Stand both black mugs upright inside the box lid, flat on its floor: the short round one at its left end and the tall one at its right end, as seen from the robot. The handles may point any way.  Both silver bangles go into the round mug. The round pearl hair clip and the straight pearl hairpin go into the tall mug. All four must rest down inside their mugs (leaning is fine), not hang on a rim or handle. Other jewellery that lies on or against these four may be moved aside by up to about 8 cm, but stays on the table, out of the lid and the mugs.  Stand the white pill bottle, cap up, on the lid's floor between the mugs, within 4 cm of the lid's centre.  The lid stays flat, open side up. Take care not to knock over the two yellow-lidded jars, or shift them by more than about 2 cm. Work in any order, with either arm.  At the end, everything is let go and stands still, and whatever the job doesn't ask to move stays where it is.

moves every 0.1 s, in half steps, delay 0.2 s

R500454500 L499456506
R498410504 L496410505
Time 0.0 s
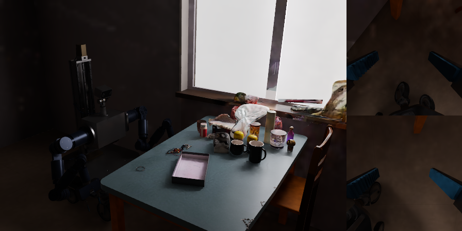C520 R371813663524596485442502418091e312787662 L507808826525595482506480402092e445781824 E500515

R502394503e550390389 L496394515502504496500
R498392497e534370390 L492394520503504493500
R498392497 L493392524503502493500
R499392498 L494392531503502493500
R500392500e527372448 L498392536504502492500
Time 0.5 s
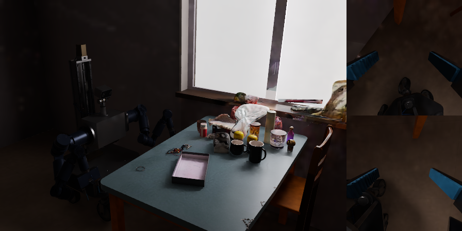C520 R371786664524596486442503419091e323767646 L505784832527595485503483401092e453761813 E500515

R499400498504496495500e512404472 L499392537506504491500
R498436501500498500500 L501434519503502493500
R498440501502498496500 L507432514503502493500
R499450503499500503500 L507450510502504496500
R497444499503498498500 L508434516504502495500
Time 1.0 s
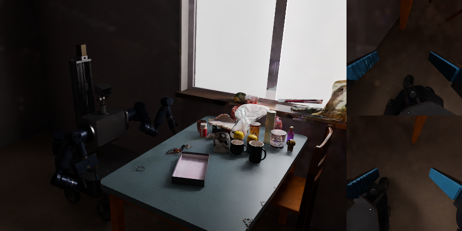C520 R371764663526596487443505418091e329744638 L504763840531594488500487401092e458738807 E500515

R498452501500498500500 L505450511504504495500
R498472504496502508500 L506476501
R498456501502498499500 L509452506504504495500e495450496
R498452501499500503500 L509452506504502495500e494448495
R498442501503500498500 L513432508503502493500
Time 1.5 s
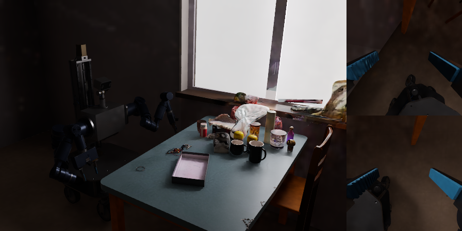C520 R371753663526596487443505418091e329732638 L505752844533594491499491400092e459728808 E500515

R498450504500500500500 L508450504502504496500
R498472504496502508500 L504476499
R498454501502498499500 L507450503504504495500
R499452503499498503500 L508452502504504495500
R497442499503498498500 L509434503504504495500
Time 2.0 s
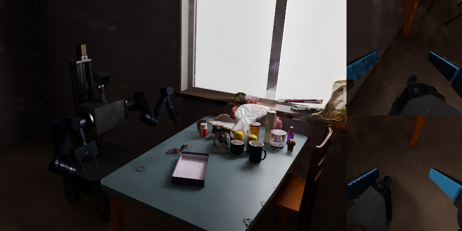C520 R371742663527596487443505418091e329721638 L507741845536593493497493400092e458717808 E500515

R498452501501500502500 L506450501
R498474504496502508500 L503476498
R498454501502498499500 L503450498502502496500
R498452504498498501500 L503452498
R498442501503498498500 L505432497503504493500
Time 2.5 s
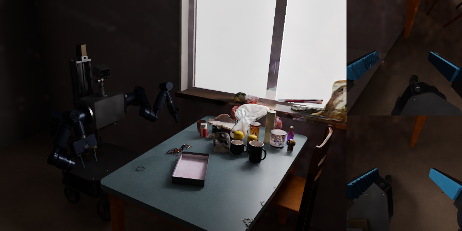C520 R371730663526596487443505418091e329709638 L508730847537593495496496400092e457708808 E500515

R498452501501500502500 L503450498502504496500
R498472504497502507500 L505476497
R498454501502498499500 L502450496502502496500
R498452501498500501500 L502452496
R497442499502498496500 L504434495502504496500
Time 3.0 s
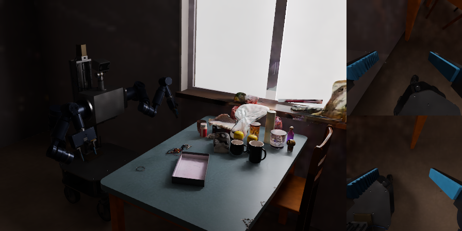C520 R371718663526596487442505418091e329697638 L508718847540592497495499400092e456697808 E500515

R498452504501498502500 L502450496e501462504
R498472504496502508500 L504476495e492482506
R497454499502498499500 L502452496
R499452503499500503500 L502452496
R498442501503500498500 L504432495
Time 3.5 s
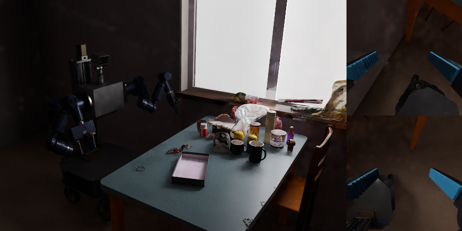C520 R371708663526596487443505418091e329687638 L508709847540592497494500400092e455688808 E500515

R499452503500498500500 L502450496
R497478502e503470501 L505476497e500488507
R498490504497500507500 L503494498
R500460500503498498500 L502452496
R498452501499500503500 L502450496
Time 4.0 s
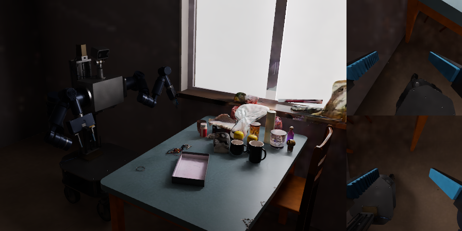C520 R371699663525596486442503419091e329676638 L508701847540592497494500400092e456678809 E500515

R497442499505498497500 L504434495
R497452502500498500500 L502452496
R497474502496502508500 L504476495
R499456503502498499500 L505450494
R498452504499500503500 L505452494
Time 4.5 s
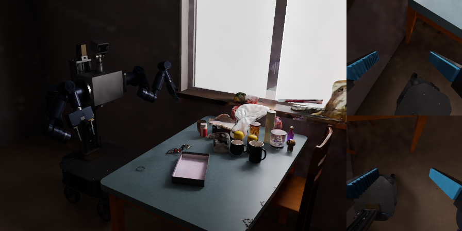C520 R371686663526596487443504418091e328665638 L508689847540591497494500400092e456667809 E500515

R497442499503498498500 L510432493
R498450501501500502500 L505450494
R499476503e506468501 L504476495e491482501
R498490504496500505500 L502494496
R498462501502498496500 L515454487
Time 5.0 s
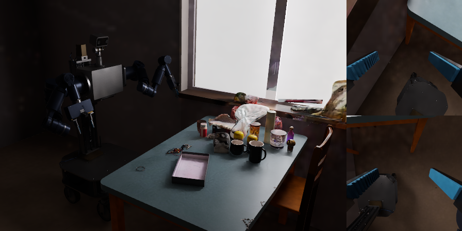C520 R371676663525596487442505419091e329655638 L509679846540591498494500400092e456658809 E500515

R498452504499500503500 L515452487
R497442499503498498500 L519432485
R498452501499498503500 L514450488
R498472504496502508500 L507476493
R498454501502498499500 L515450487
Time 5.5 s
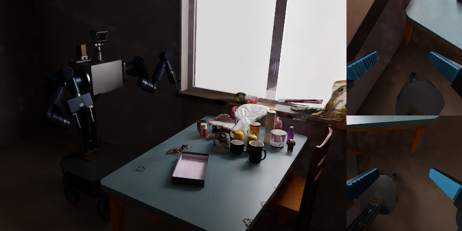C520 R371666663526596488443505418091e329646638 L512668844541591498494500400092e455649809 E500515

R499452503499498503500 L515450487
R498442501503498498500 L520432484
R498452501500500500500 L514452485
R498472504496502508500 L509476492
R498456501502498499500 L509450492
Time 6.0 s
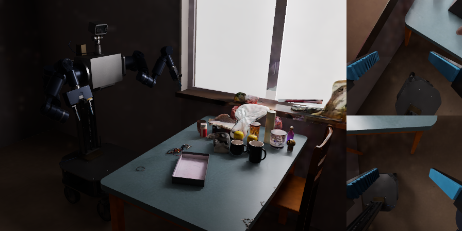C520 R372654663526596488443505418091e329634638 L515658842541591498494500400092e455638809 E500515

R497452502498500501500 L509450492
R497442499505500497500 L510432490e511450505
R499452503501498502500 L506452491e502464506
R498474504496502508500 L505478494
R499490506496500505500 L502494496
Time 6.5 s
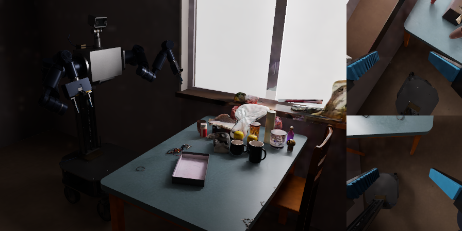C520 R371643662526596487442505419091e329624638 L516647841541591498494500400092e455629810 E500515

R499496503 L502494496
L501496494
L503496493
L502496496
hold
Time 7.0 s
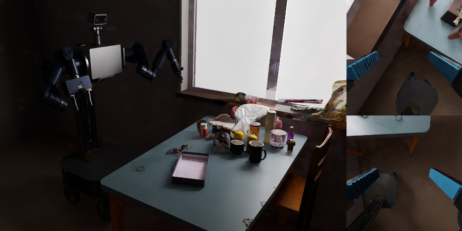C520 R371642663525596486442503419091e329620638 L516647841541591497493500400092e455627810 E500515

hold
R500500500 B504497495
B508494491
B512492487
B516489485
B517488484
B517488484
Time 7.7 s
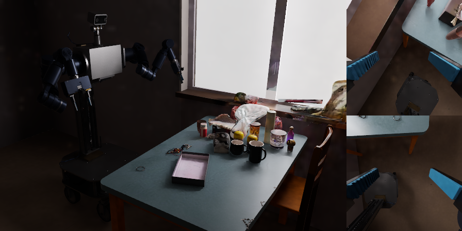C520 R370642661524596486441503419091e328620636 L518647836541591497492500400092e456627806 E500515

B517488484
B517488484
B517488484
B518488484
B518488484
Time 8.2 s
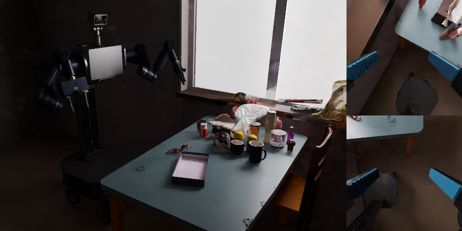C520 R367642654524596485438503422091e324620632 L521647824541591495488500401092e458627797 E500515

B518488484
B517488484
B517488484
B517488484
B517488484
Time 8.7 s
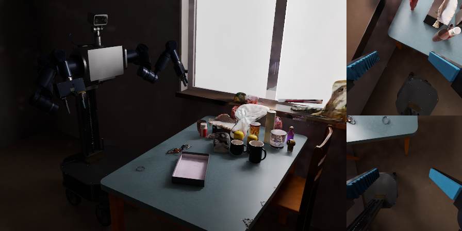C520 R364642647523596484435503424091e320620627 L525647811540591493484500401092e460627786 E500515

B517488484
B517488484
B517488484
B518488484
B518488484
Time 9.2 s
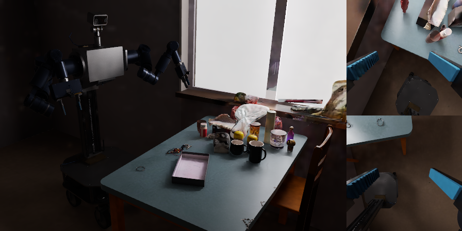C520 R360642642523596483432503427091e316620622 L527647800540591492481500402092e462627777 E500515

B518488484
B518488484
B517488484
B517488484
B517488484
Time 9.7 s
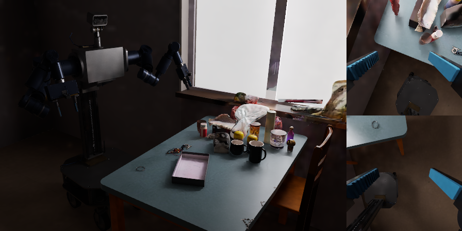C520 R357642635522596482430503429091e311620618 L529647787540591491477500403092e463627767 E500515

B517488484
B517488484
B517488484
B518488484
B518488484
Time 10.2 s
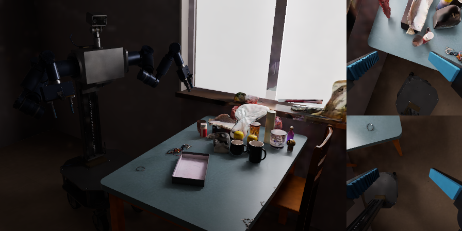C520 R353642630521596482427503432091e307620614 L531647775539591489473500404092e464627757 E500515

B518488484
B518488485
B517488485
B517488484
B517488484
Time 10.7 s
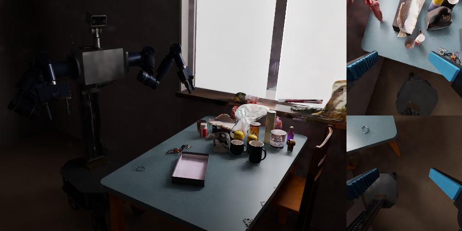C520 R349642624521596481425503434091e302620610 L532647762539591488470500405092e465627747 E500515

B517488484
B518488484
B518488484
B518488484
B517488484
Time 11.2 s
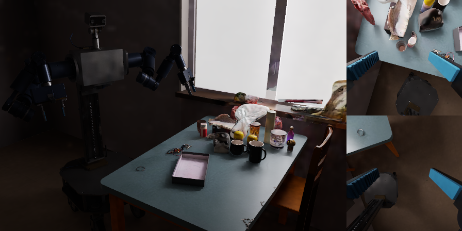C520 R345642618520596480422503437091e298620606 L533647750538591486466500406092e465627737 E500515

B517488484
B517488484
B517488484
B518488484
B518488484
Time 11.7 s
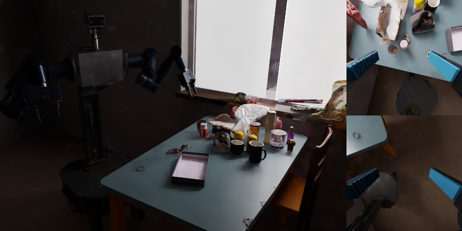C520 R340642612519596479420503441091e292620602 L533647736538591485463500407092e465627726 E500515

B518488484
B518488484
B517488484
B517489484
B517489484
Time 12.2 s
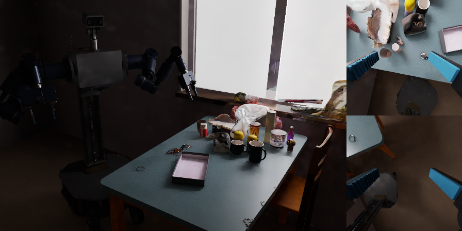C520 R335642607518596479418503443091e287620599 L533647725537591483459500409092e464627717 E500515

B517489484
B518488484
B518488484
B518488484
B518488484
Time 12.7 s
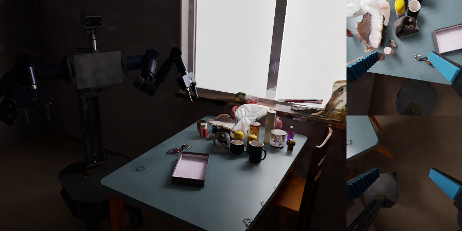C520 R330642602517596478416503446091e282620595 L532647712537591482456500410092e463627707 E500515

B517488484
B517488484
B517489484
B518489484
B518489484
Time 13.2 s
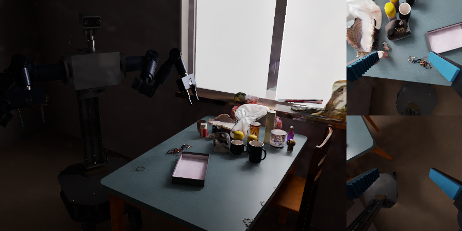C520 R325642597517596477414503450091e277620592 L531647700536591481453500412092e462627697 E500515

B518489485
B518488485
B517488484
B517488484
B517488484
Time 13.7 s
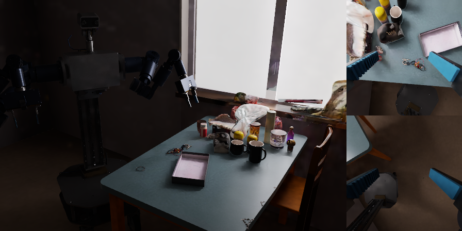C520 R320642593516596477412503453091e272620589 L529647688535591479450500414092e460627688 E500515

B518488484
B518489484
B518489484
B518489484
B518488484
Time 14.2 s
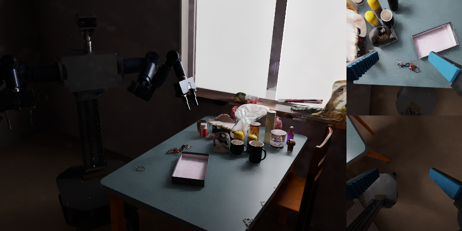C520 R315642588515596476410503456091e266620586 L527647675534591478446500416092e458627678 E500515

B517488484
B513491488
B509494492
B505497496
hold
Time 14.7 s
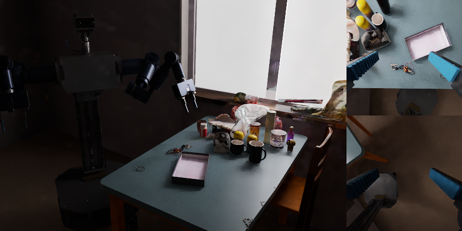C520 R310642584514596476409503459091e262620584 L525647664534591477444500417092e456627670 E500515

hold
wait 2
L505500498501498498500e499502502
L521498497503496495500e508504502
L542496491505494494500e523506502
L561496487507490494500e539506503
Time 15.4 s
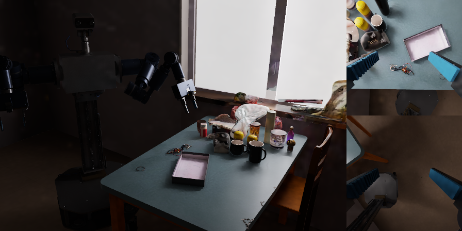C520 R309642584514596476409503459091e261620584 L526646663535591478445501417092e458628669 E500515

L579500482508486493500e549508503
L592504479509484491500e556510509
L599512478508482493500e564510510
L603524478507480494500e570510515
L607536480504480497500e575508520
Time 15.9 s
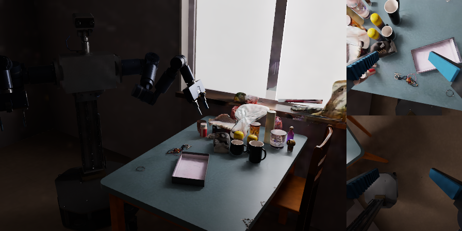C520 R309642584514596476409503459091e261620584 L548648657544589489457511411092e470630671 E500515

L606548486502478501500e577504523
L603560493500476504500e578502526
L596572503499474506500e579500530
L586580514498472510500e575498533
L574584521494470513500e572494536
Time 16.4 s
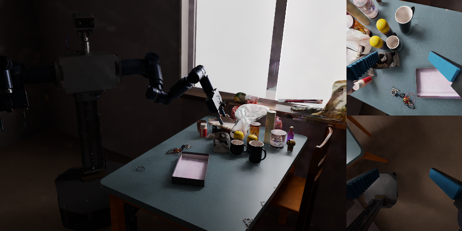C520 R309642584514596476409503459091e261620584 L577664654542591501480511403092e491631678 E500515

L563584530493468514500e567492536
L550582535493470514500e558490536
L538576536491470514500e550492535
L528566535491472514500e543492531
L519552531495478511500e535490525
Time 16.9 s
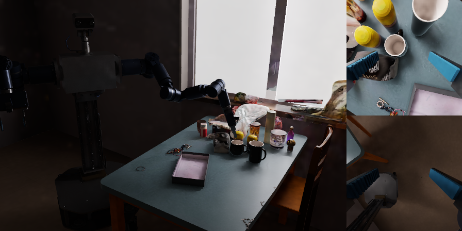C520 R309642584514596476409503459091e261620584 L590685661531595505505504400092e505630685 E500515

L513536524497484507500e525492518
L507520512496490505500e515494511
L502506505e506496505
hold
hold
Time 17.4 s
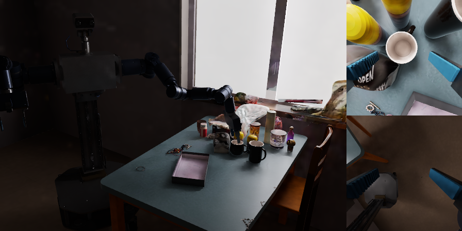C520 R309642584514596476409503459091e261620584 L592693666524597505518500402092e512629690 E500515

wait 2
L509524504e507500508
L523572513e518506522
L520582518e519508526
L509542513e509504513
L503508504
